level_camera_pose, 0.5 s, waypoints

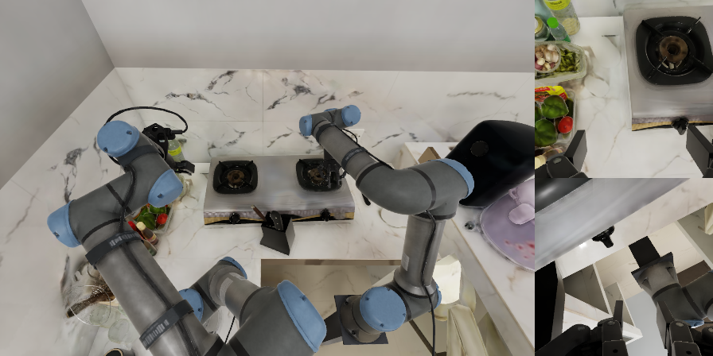R 301 746 589, 6 66 -75, 89 -37 -26, 32. L -294 571 497, 2 88 47, 100 -2 1, 88. Camera 992, 2 77 64, 100 -2 0
R575687397506566425589463474032 L426643374502588547600498501088

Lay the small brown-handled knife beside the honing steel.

R529684385487537408582452469031
